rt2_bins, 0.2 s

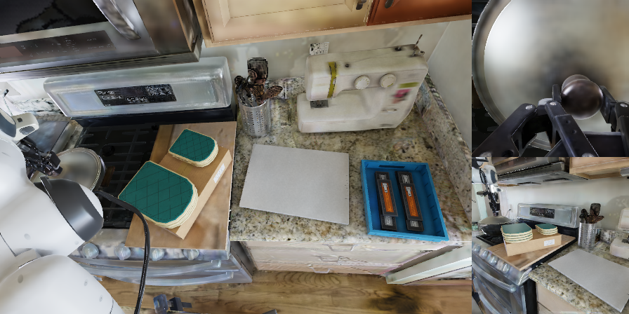R 508 541 222, -2 3 -100, 1 100 3, 43. Camera 142 -205 847, 53 16 -83, 7 -99 -15

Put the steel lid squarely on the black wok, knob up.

0 132 136 118 128 129 129 199
